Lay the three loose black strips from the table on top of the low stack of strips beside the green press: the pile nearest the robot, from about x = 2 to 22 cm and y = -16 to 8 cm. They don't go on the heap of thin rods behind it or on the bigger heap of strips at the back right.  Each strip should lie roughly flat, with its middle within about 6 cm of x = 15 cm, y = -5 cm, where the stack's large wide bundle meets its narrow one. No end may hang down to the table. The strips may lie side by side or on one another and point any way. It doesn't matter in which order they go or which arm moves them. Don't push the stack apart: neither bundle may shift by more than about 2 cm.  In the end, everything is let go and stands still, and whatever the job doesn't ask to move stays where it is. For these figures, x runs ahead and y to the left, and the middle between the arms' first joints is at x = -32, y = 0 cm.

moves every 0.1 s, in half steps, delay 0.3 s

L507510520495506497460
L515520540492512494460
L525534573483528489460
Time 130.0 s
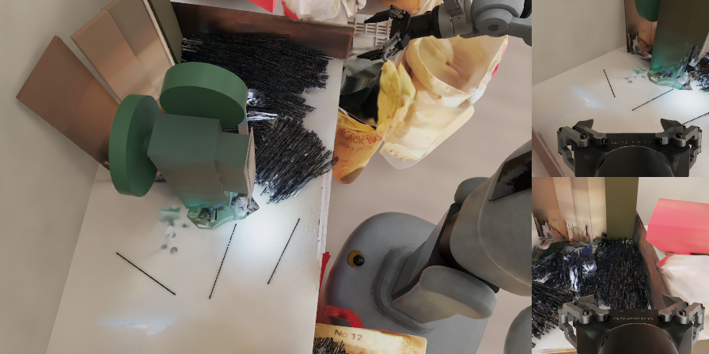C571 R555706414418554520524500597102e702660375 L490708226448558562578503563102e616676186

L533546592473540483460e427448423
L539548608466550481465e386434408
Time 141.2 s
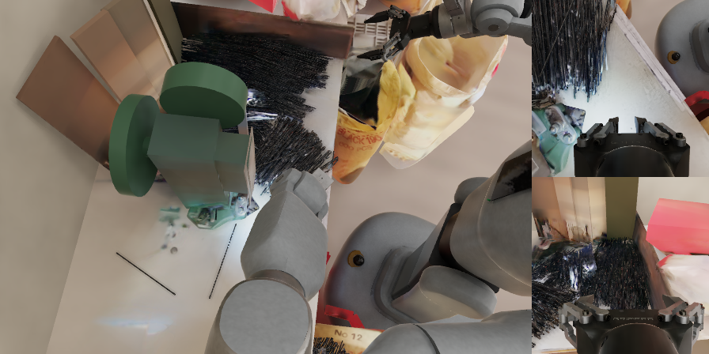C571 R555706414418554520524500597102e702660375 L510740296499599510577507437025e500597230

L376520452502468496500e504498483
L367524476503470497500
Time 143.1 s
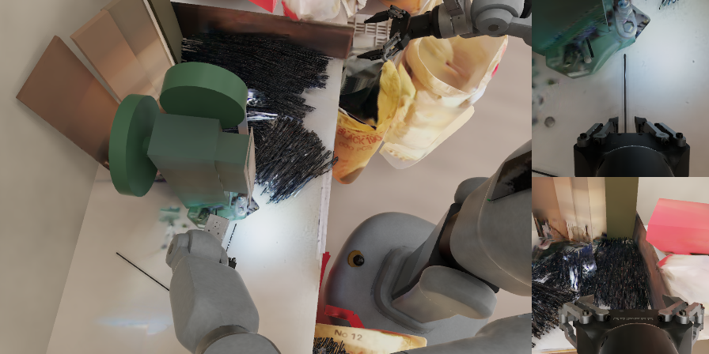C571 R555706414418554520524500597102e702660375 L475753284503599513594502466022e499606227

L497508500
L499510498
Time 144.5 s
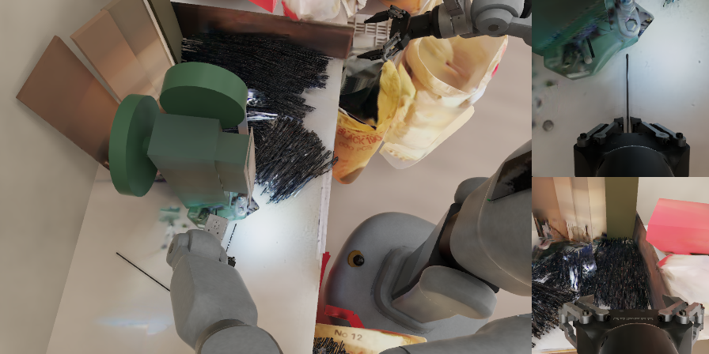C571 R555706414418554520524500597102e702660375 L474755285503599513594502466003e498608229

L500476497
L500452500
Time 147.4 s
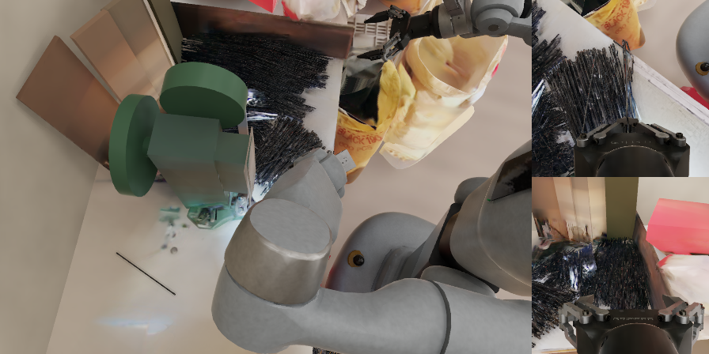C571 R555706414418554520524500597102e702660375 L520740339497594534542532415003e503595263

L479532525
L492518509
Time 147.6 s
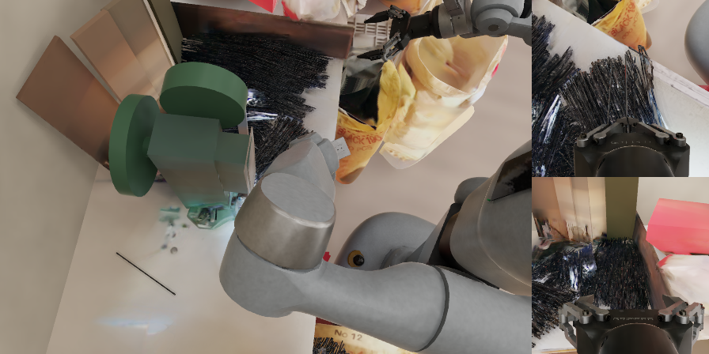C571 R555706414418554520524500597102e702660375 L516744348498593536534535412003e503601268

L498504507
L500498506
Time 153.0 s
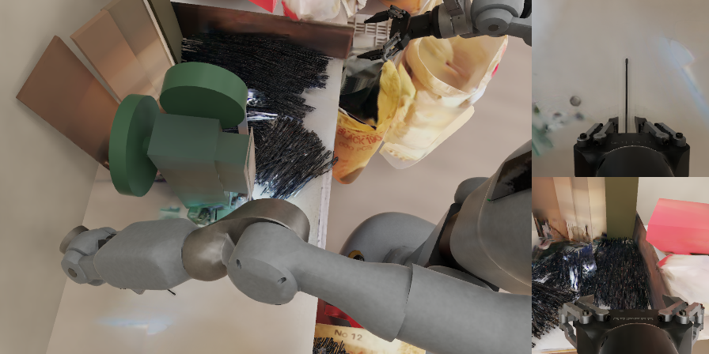C571 R555706414418554520524500597102e702660375 L425752277500600501444501417025e503625272

Le495492491
L500504500500500500494
L500510500500500500494
L500508500
L499506498
L497506500
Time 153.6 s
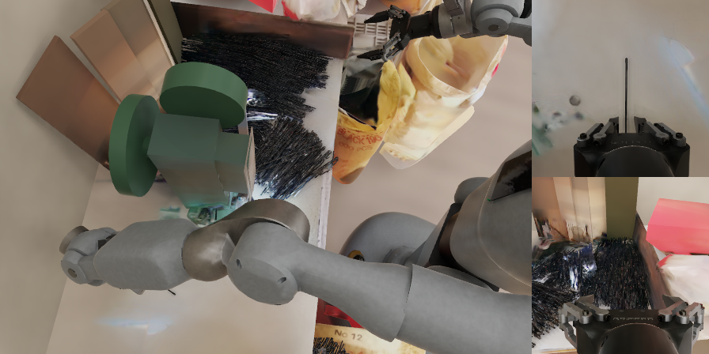C571 R555706414418554520524500597102e702660375 L425753277500600501444501417021e503626272

L500510500e497506490
L500510500e497504490
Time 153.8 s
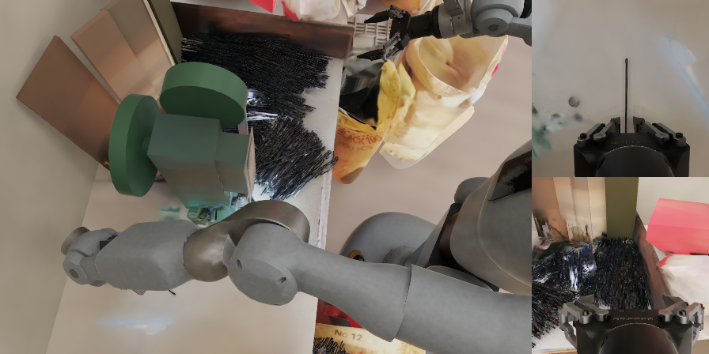C571 R555706414418554520524500597102e702660375 L425754277500600501444501417020e503627272

L500508500
L500510497
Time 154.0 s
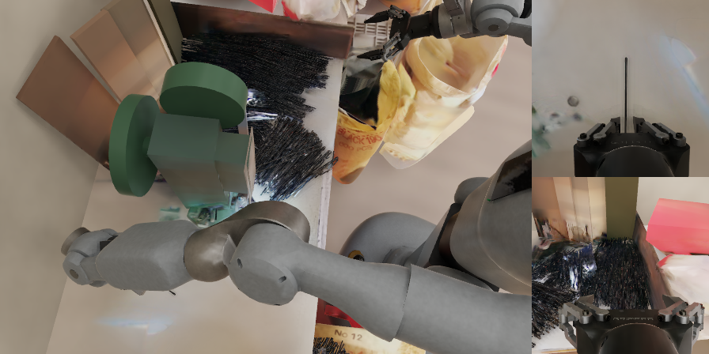C571 R555706414418554520524500597102e702660375 L425755277500600501443501418020e503627271

L500500500
L500500500500500500500
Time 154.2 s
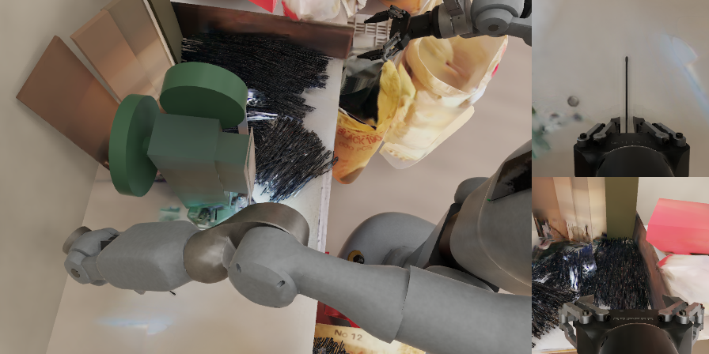C571 R555706414418554520524500597102e702660375 L425755277500600501444501417020e503628271

hold
hold
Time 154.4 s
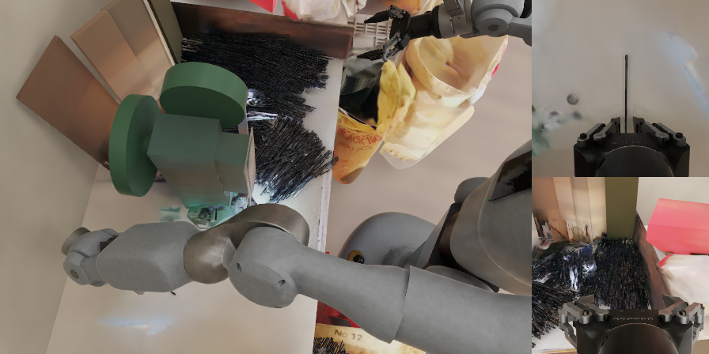C571 R555706414418554520524500597102e702660375 L424755277499600502444501417019e503628271

L500504497500500500480
L500506497500500500480
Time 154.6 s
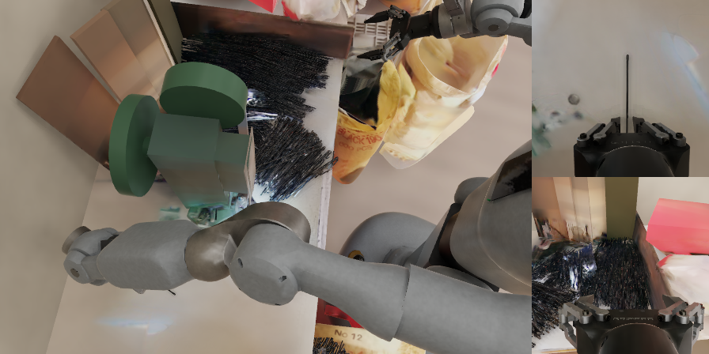C571 R555706414418554520524500597102e702660375 L425755278500600502444501417019e504629272

L500506497500500500489
L500504497
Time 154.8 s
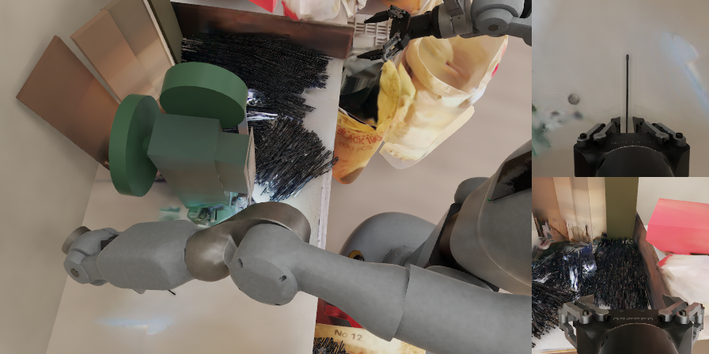C571 R555706414418554520524500597102e702660375 L425755278499600502444501417007e504629272

L502490496e494480492
L502476496e492464494
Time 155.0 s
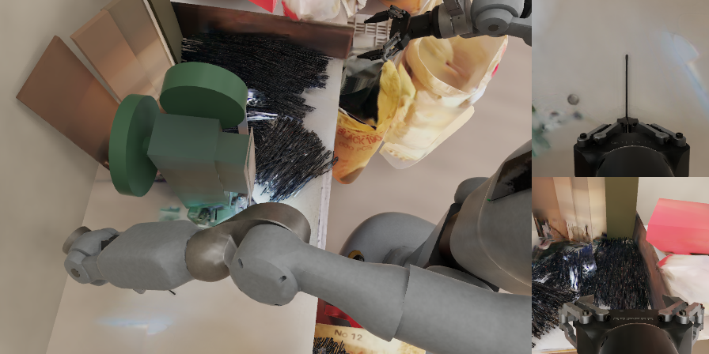C571 R555706414418554520524500597102e702660375 L424755278499600502443501418003e504629272

L500452500
L502438499
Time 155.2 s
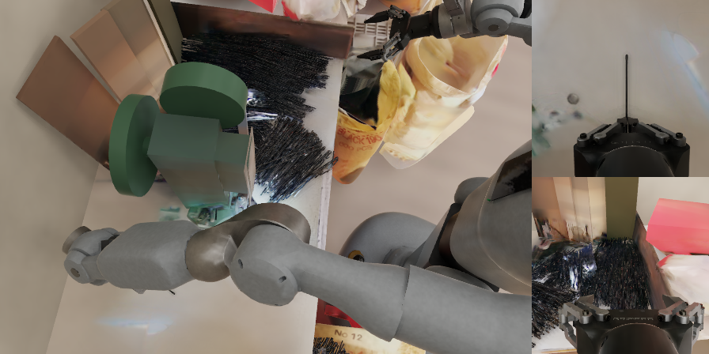C571 R555706414418554520524500597102e702660375 L425755277499600501443500418003e503628271

L503460500
L504490499
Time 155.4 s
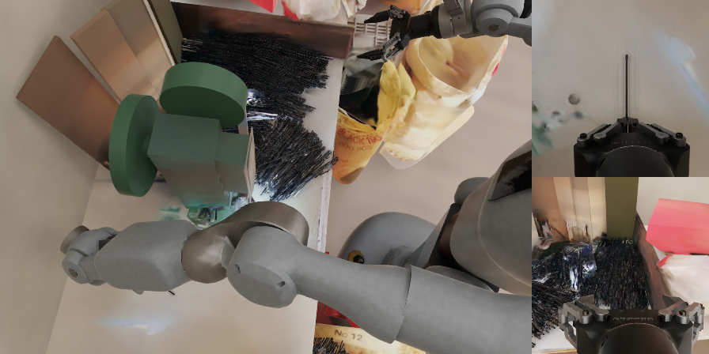C571 R555706414418554520524500597102e702660375 L424751277499600502444501417003e503623271

L506504495
L503502497
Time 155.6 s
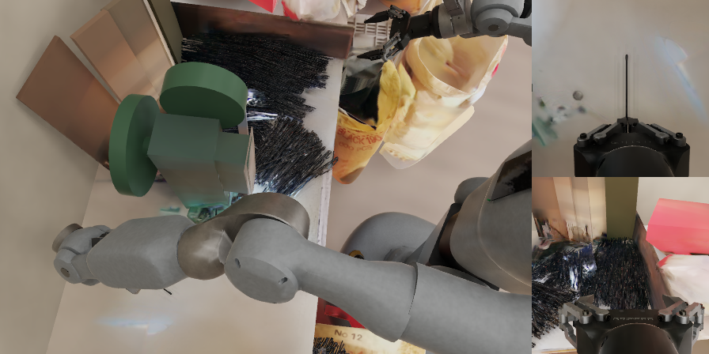C571 R555706414418554520524500597102e702660375 L424745278499600502443501418003e503619272

hold
hold
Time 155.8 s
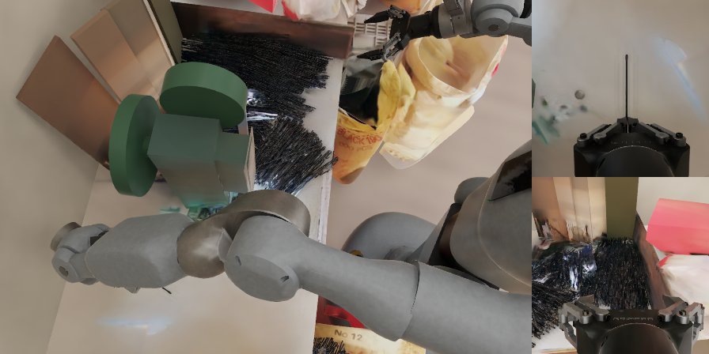C571 R555706414418554520524500597102e702660375 L424746278499600502444501417003e503618272

hold
hold
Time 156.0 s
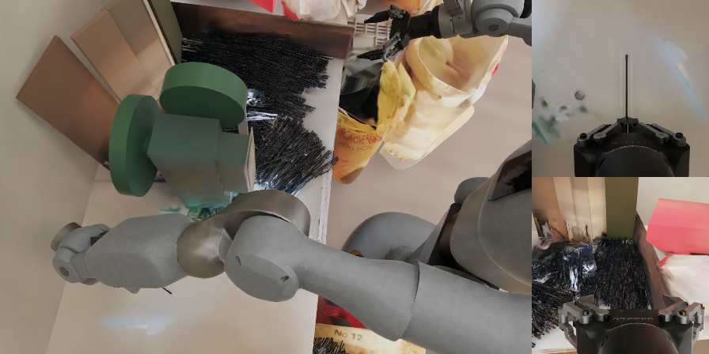C571 R555706414418554520524500597102e702660375 L425746277499600502444501417003e503617273

L526498499500498500497
L550494497500496500497
L591492499502490496497
L618494495502484496497e512392495
L641494494500480494497e511386475
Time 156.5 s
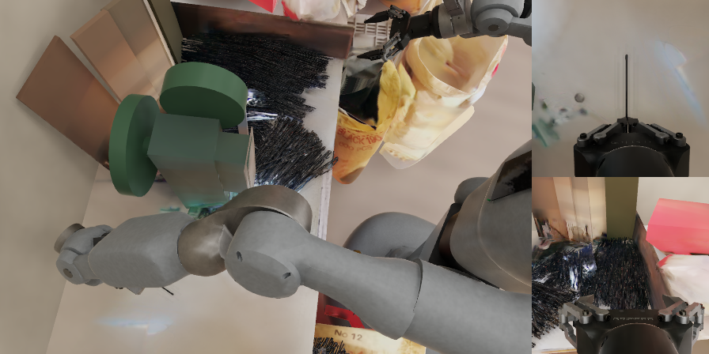C571 R555706414418554520524500597102e702660375 L428745277498600502444501417003e504612275

L654494506505478493497
L654494512505476493497
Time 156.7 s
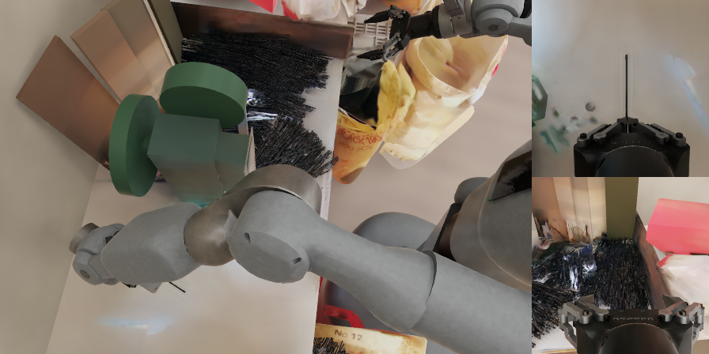C571 R555706414418554520524500597102e702660375 L437743277498600502448500414003e506602275

L654492512502476493497e512426458
L649492521502476493497e504436436
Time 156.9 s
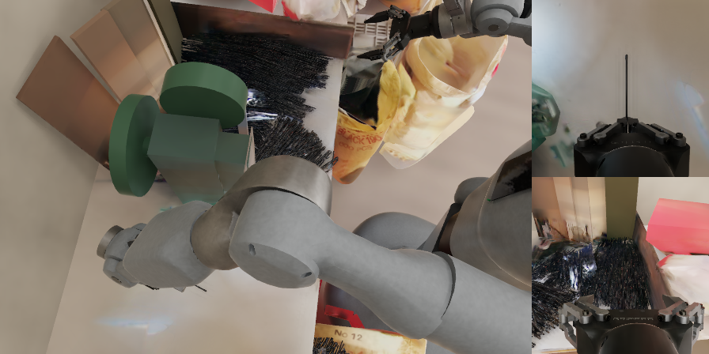C571 R555706414418554520524500597102e702660375 L455742278498600504458503409003e508589275

L647490535505472493497
L642492548505472496497
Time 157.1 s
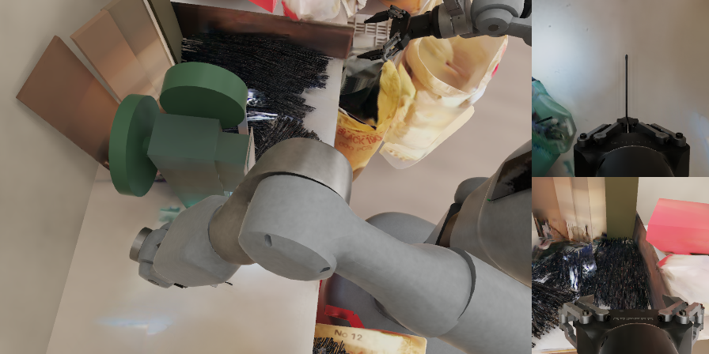C571 R555706414418554520524500597102e702660375 L469741279499600504466503406003e509582269

L636492550505474496497e497480456
L631492562503474495497e482498442
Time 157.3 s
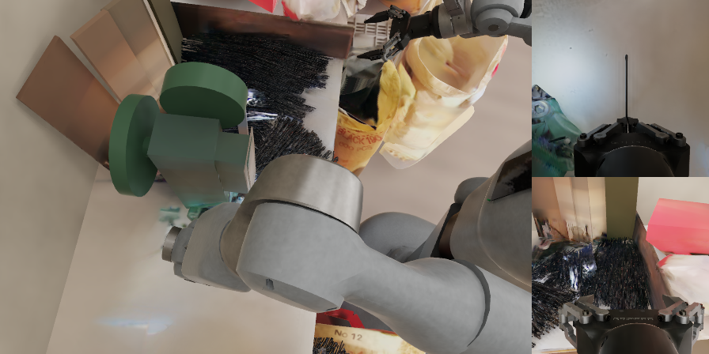C571 R555706414418554520524500597102e702660375 L482740284499600506477506403003e511577268

L622492577506472495497
L606494599506474498497
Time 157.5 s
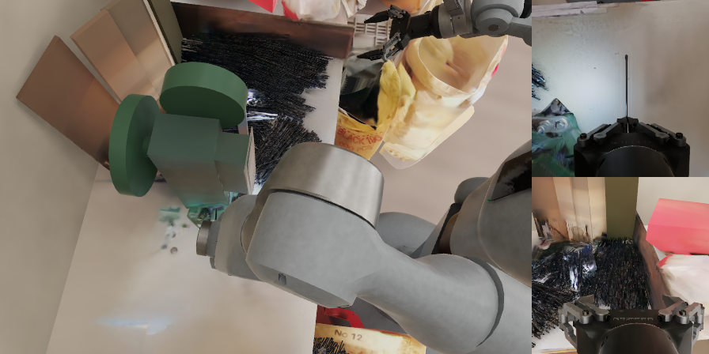C571 R555706414418554520524500597102e702660375 L495739288499600507487507401003e510576263

L596498599503474497497e480542501
L574498616504476499497e472560498
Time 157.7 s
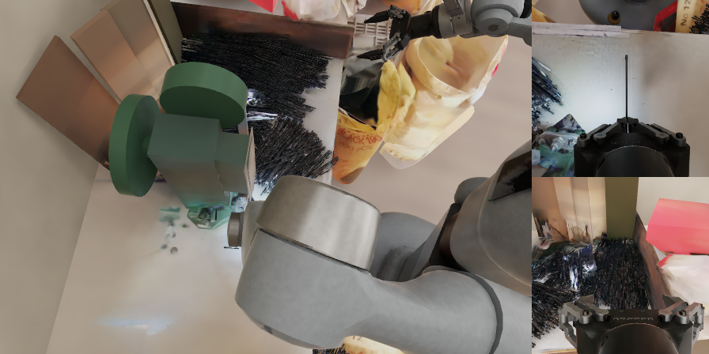C571 R555706414418554520524500597102e702660375 L504739295499600509496509400003e510576263

L560500624506474498497
L532500638507476499497
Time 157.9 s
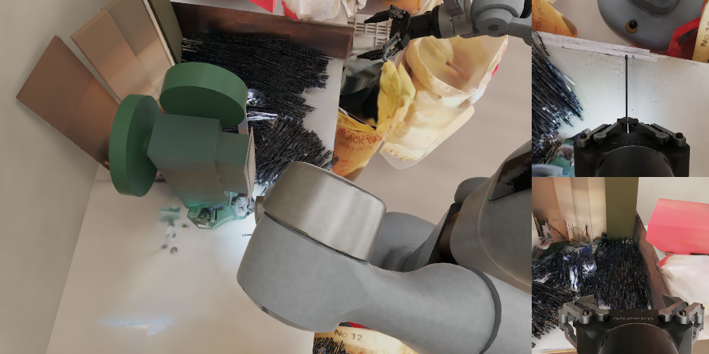C571 R555706414418554520524500597102e702660375 L513738305498600509505509401003e508580264

L512502642506476500497e493570545
L481508639504478502497e492578540
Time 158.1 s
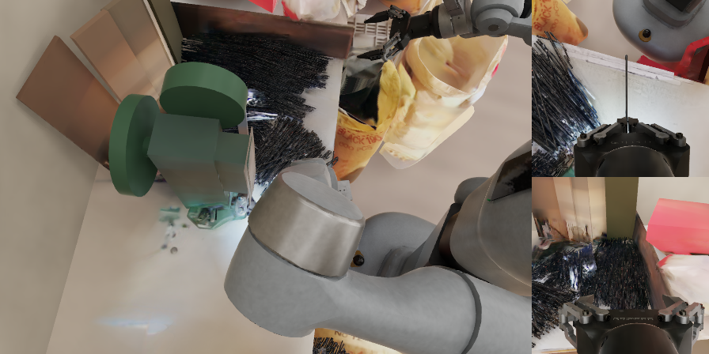C571 R555706414418554520524500597102e702660375 L520738317498599510515510402003e507585266

L470514638506478500497
L454520617505480503497
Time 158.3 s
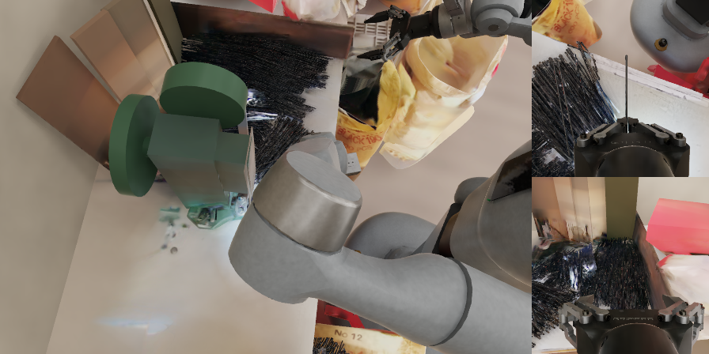C571 R555706414418554520524500597102e702660375 L522739330497599511523512403003e506591272

L449528595504486502497
L460530555501492502497e500562516
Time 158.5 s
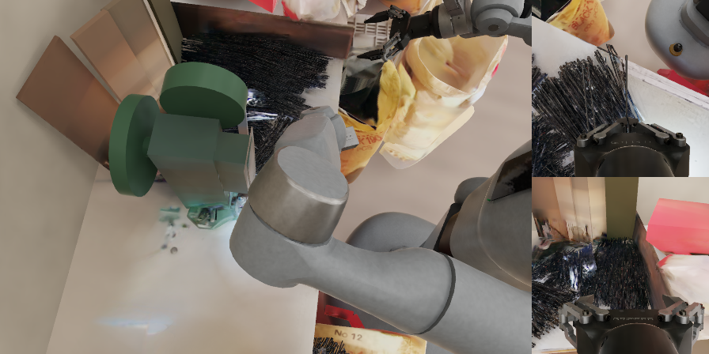C571 R555706414418554520524500597102e702660375 L521740343497599512530513406003e507598277

L473528530e494556500
L491518511
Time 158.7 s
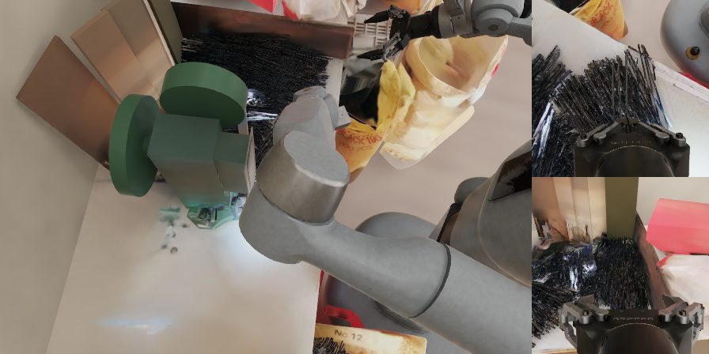C571 R555706414418554520524500597102e702660375 L517743353496599513534514407003e508604281

L494504505
L497498505
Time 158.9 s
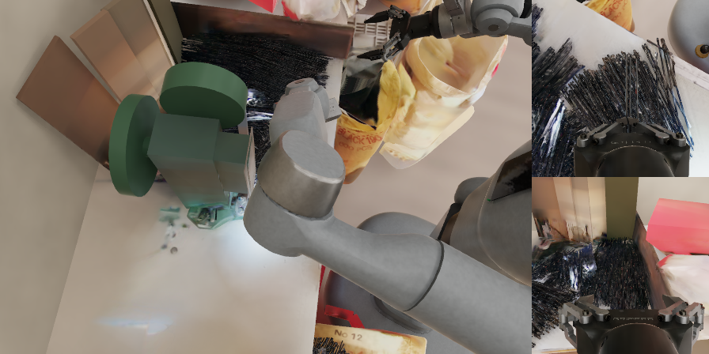C571 R555706414418554520524500597102e702660375 L514746356495599513535514407003e508609282

hold
hold
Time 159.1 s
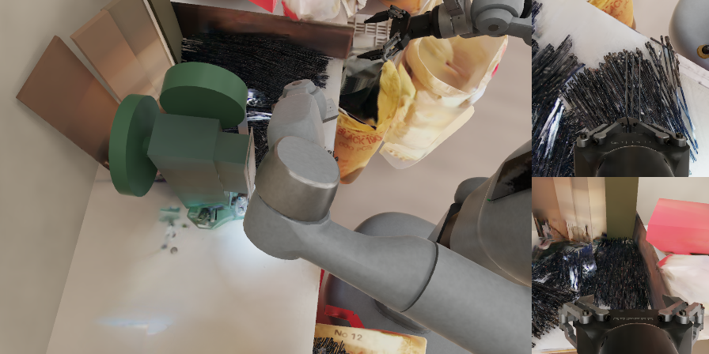C571 R555706414418554520524500597102e702660375 L514747356495599513536514408003e508610282

hold
L500498500500498500514
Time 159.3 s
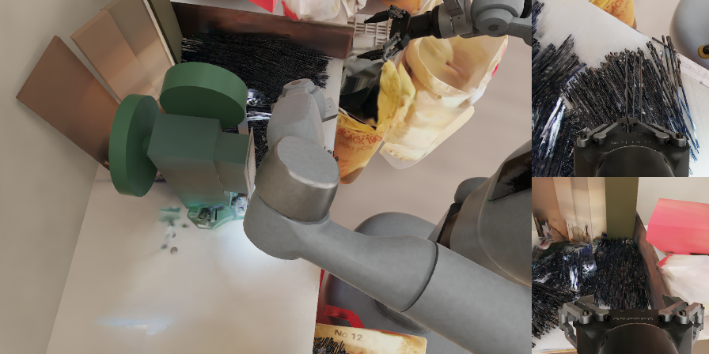C571 R555706414418554520524500597102e702660375 L513747357495599513536514408003e508610282

L500498500500498500508
L503478497500500500505
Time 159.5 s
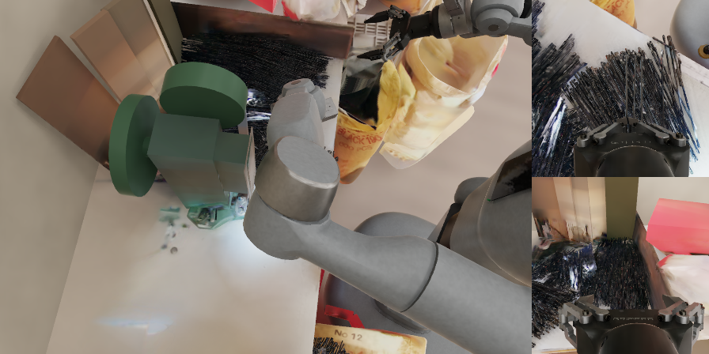C571 R555706414418554520524500597102e702660375 L513747357495599513536514408003e508610282

L503458495
L514434486500500500514e485464463
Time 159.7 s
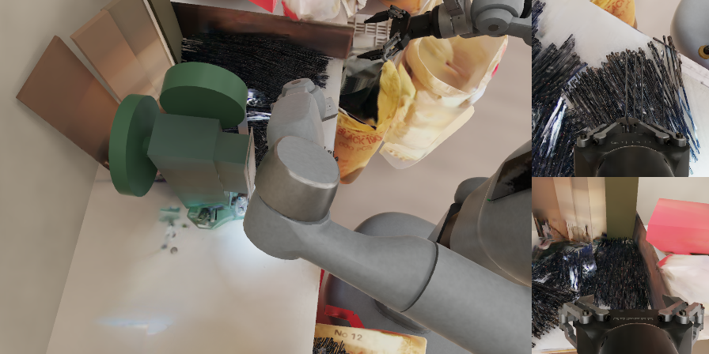C571 R555706414418554520524500597102e702660375 L513746357495599513536514408011e508610282

L527422472500500500514e483458452
L538436471502500499511
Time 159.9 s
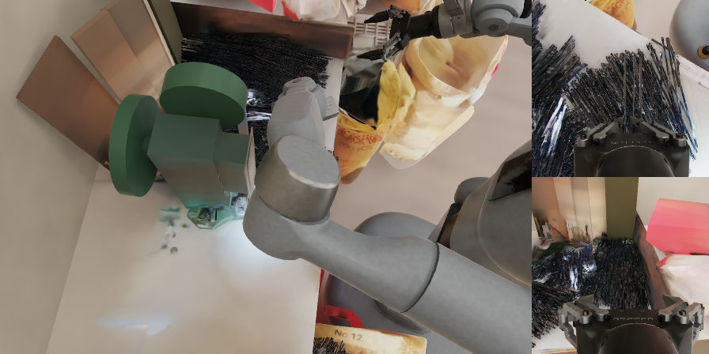C571 R555706414418554520524500597102e702660375 L514741356495599513536514408013e507607280

L537454472
L524480479
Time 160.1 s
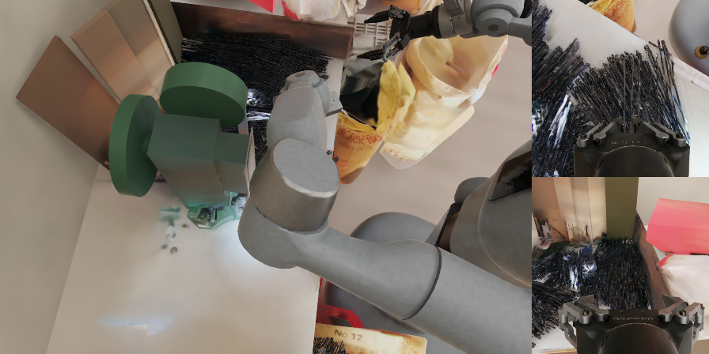C571 R555706414418554520524500597102e702660375 L515735354494599513537514408022e506604277

L508492494
hold
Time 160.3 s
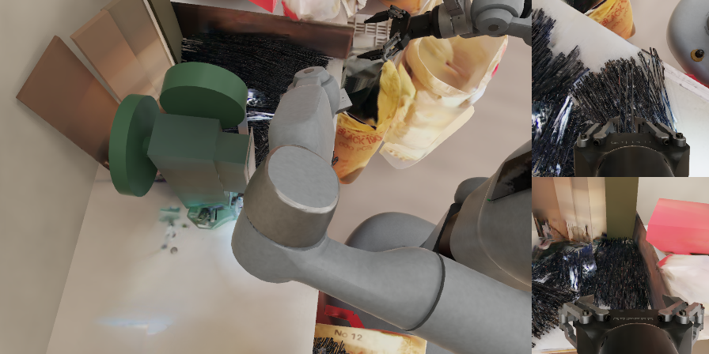C571 R555706414418554520524500597102e702660375 L519730351495599514536515408025e505600274

hold
hold
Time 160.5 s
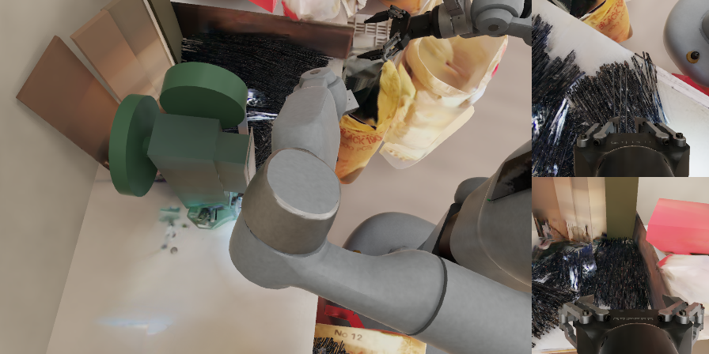C571 R555706414418554520524500597102e702660375 L520729351495599514536515408025e505599273

hold
hold
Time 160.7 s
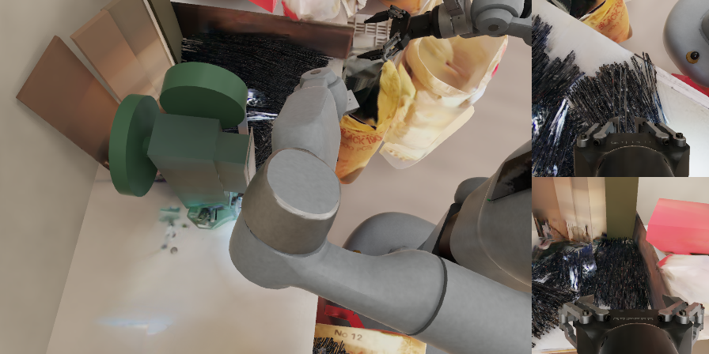C571 R555706414418554520524500597102e702660375 L520729351495599514536515408025e505599273

hold
hold
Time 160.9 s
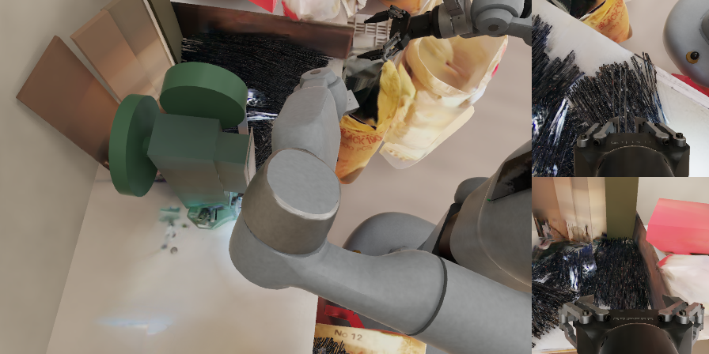C571 R555706414418554520524500597102e702660375 L520729350495599514536515408025e505599273

hold
hold
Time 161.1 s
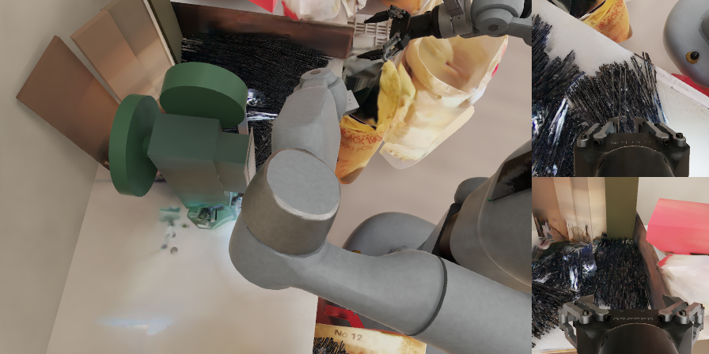C571 R555706414418554520524500597102e702660375 L520729350495599514536515408025e505599273

hold
hold
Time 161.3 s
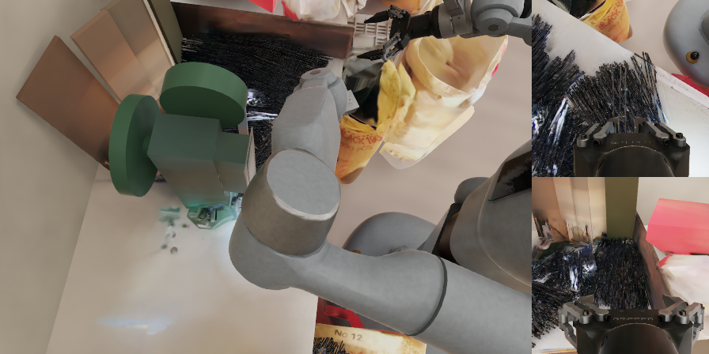C571 R555706414418554520524500597102e702660375 L520729350495599514536515408025e505599273

hold
hold
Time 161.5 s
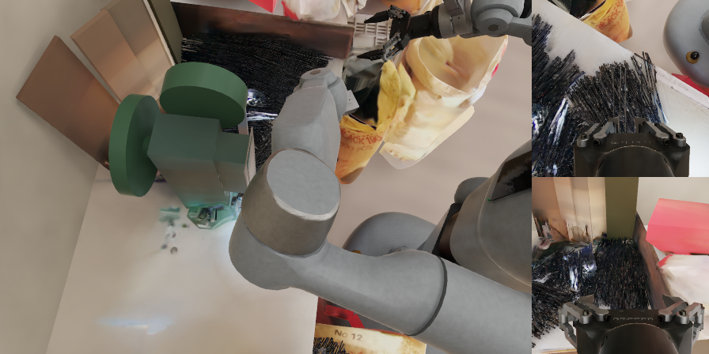C571 R555706414418554520524500597102e702660375 L520729350495599514536515408025e505599273

done
